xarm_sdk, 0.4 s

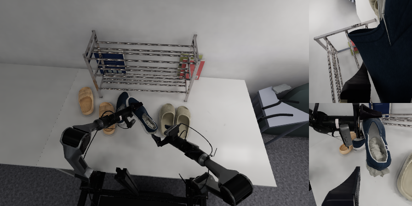R 241 -70 169, 57 71 -40, 70 -68 -22, 99. L 396 68 165, 64 -74 -23, 5 34 -94, 67. Camera -134 -47 1042, 54 2 -84, 6 -100 2
right.set_servo_cartesian([241.3, -69.6, 169.4, -151.9, -62.8, 20.3])
right.set_gripper_position(840)
left.set_servo_cartesian([395.8, 67.9, 164.6, -103.9, 14.8, -142.7])
left.set_gripper_position(570)

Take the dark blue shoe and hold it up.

right.set_servo_cartesian([258.1, -49.1, 150.6, -152.3, -62.1, 20.7])
right.set_gripper_position(846)
left.set_servo_cartesian([395.6, 67.7, 164.5, -103.8, 14.9, -142.7])
left.set_gripper_position(232)
